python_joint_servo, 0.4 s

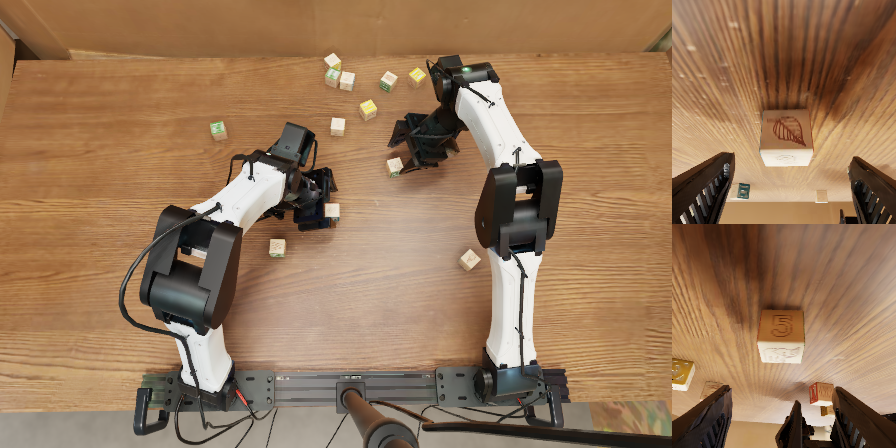R joints 7 141 124 -77 -32 81, 455 -103 65, -11 51 -85, -97 -26 -4, 63. L joints -20 114 73 -36 27 -112, 354 41 40, 3 -51 -86, 100 -1 4, 71. Camera 26 37 893, 32 -1 -95, -1 -100 0
right.servo_j([0.121, 2.461, 2.171, -1.348, -0.559, 1.419])
right.gripper.move(0.063)
left.servo_j([-0.343, 1.985, 1.267, -0.624, 0.467, -1.961])
left.gripper.move(0.071)

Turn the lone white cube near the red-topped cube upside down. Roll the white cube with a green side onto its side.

left.servo_j([-0.162, 1.707, 1.036, -0.683, 0.676, -1.771])
left.gripper.move(0.063)
